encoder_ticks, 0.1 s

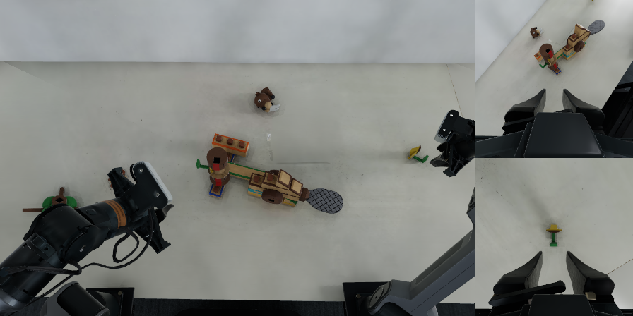R joints -38 127 -94 18 64 -101, 375 -516 59, 14 19 -97, 82 -57 1, 41. L joints -36 53 -42 -2 48 23, 192 150 230, 46 -35 -82, -79 -58 -20, 29. Camera 2 2 849, 42 1 -91, 1 -100 0
1620,3494,973,2248,2779,901,41,1635,2648,1568,2022,2595,2315,29

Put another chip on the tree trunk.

1621,3500,970,2259,2788,890,40,1642,2647,1568,2021,2595,2318,30
